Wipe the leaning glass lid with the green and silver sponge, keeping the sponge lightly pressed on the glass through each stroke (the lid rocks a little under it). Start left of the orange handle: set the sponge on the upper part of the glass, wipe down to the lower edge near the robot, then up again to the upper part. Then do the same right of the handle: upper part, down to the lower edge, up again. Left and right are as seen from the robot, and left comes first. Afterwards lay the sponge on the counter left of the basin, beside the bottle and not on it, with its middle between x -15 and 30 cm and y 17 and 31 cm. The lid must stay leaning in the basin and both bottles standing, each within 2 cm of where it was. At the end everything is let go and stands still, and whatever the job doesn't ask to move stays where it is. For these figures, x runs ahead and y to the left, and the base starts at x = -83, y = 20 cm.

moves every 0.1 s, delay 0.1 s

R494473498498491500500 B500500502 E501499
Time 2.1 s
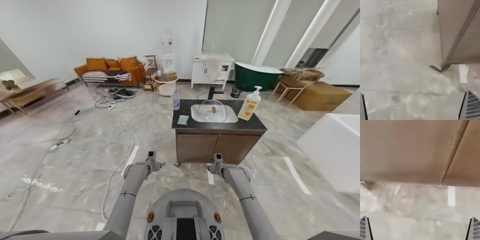C541 R567708343502587549600497503119e561602225 L458704344503586551600497499119e446603226 E500542

R488447495497481500500
R490435495497478498500
R492436494496480498500
R493435502502484500500
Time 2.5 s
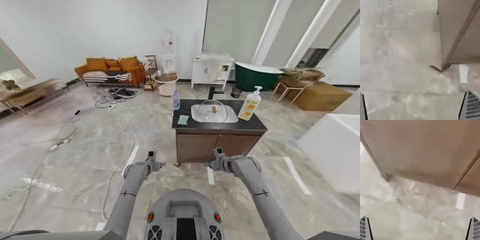C541 R562688340490589544596498526119e573603225 L458704344503586551600497499119e446602226 E500542

R498459505499494498500
R497460503495497496500e588473558
R499444507492501494500e579470578
R499420512492503493500e612435599
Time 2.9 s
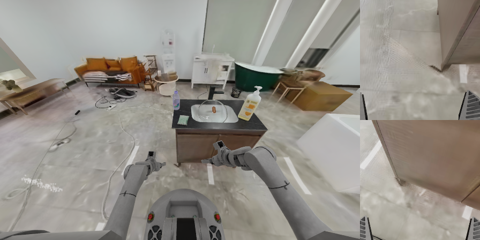C541 R557674341483588545593499537119e590600231 L458704344503586551600497499119e446603226 E500542

R503400514492508492500e648365626
R515410509491511491500e636367615
R545406503487522487500e630321624
R579407500482535483500e609273631
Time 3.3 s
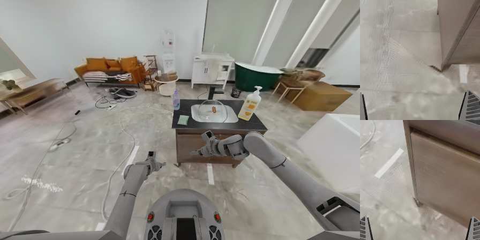C541 R531656349470582548586501551119e606592250 L458704344503586551600497499119e446603226 E500542

R610429500480542482500e587290603
R635423507479554480500e565270593
R647411519479562479500e540250584
R649396528480568478500e516242573
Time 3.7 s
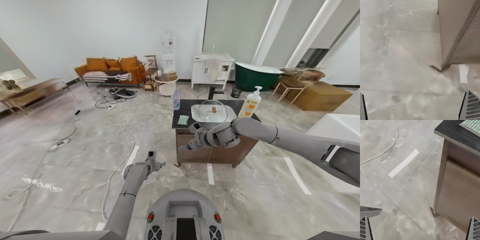C541 R515641347465583544581503559119e618569277 L458704344503586551600497499119e446603226 E500542

R653406531483566478500e510267553
R655419532486562477500e507294534
R656429536490558477500e506322517
R654437541494554477500e507353502
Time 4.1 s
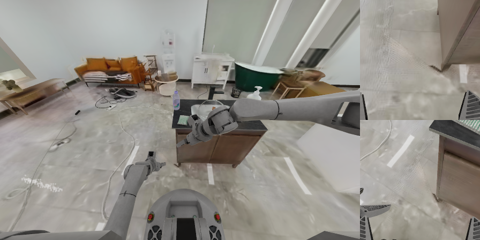C541 R516631344473589536588507547119e620540293 L458704344503586551600497499119e446603226 E500542

R639443543498547480500e507387492
R604451539502535485500e505424487
R549463529505517493500e502462491
R510484513503503499500
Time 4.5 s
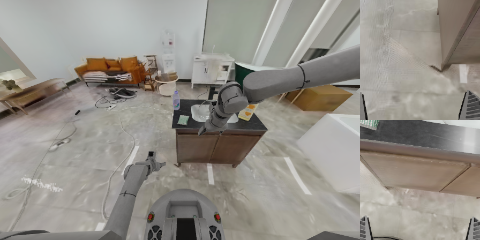C541 R550618353506593536599491507119e622510294 L458704344503586551600497499119e446603226 E500542

R502497503
hold
Re496489501
hold
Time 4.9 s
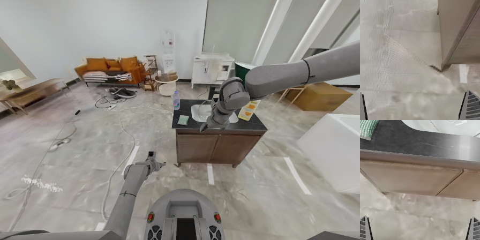C541 R552616355507593537599490505119e622508293 L458704344503586551600497499119e446603226 E500542

R499495503
R499499500
hold
hold
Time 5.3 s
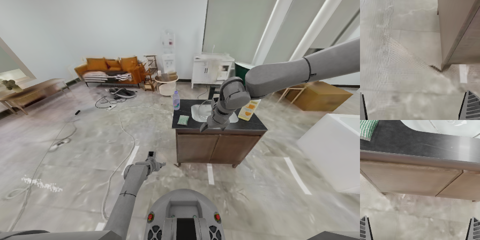C541 R552616355507592537599490505119e621506293 L458704344503586551600497499119e446603226 E500542

hold
hold
hold
hold
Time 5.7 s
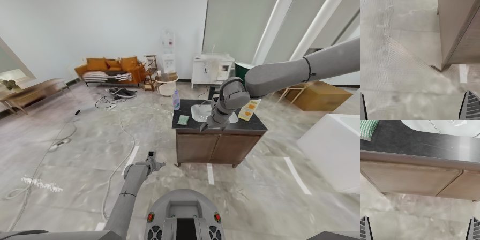C541 R552616355507592537599490505119e621505293 L458704344503586551600497499119e446603226 E500542

hold
B505499501
B509498502
B514497503
B518496503
B520495503
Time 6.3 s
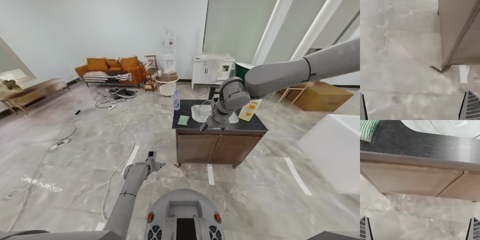C541 R549617359508592537599490504119e618507297 L456706350503586551600497498119e442604232 E500542

B521494503
B521494504
B521494504
B521494504
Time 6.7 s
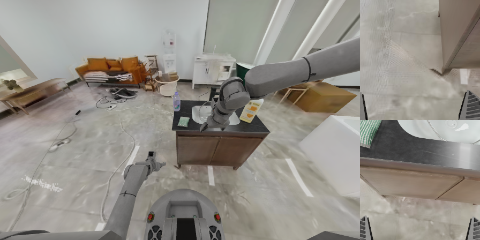C541 R548620358508592537599490504119e616509296 L454708348503586551600497498119e440606230 E500542

B520494503
B520493503
B520493503
B521493504
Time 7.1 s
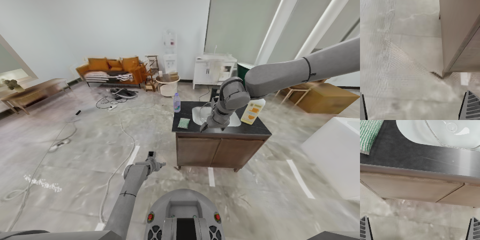C541 R547618360508592537599490504119e615508297 L453707350503586551600497498119e440605232 E500542

B521494504
B521494504
B521494504
B521494503
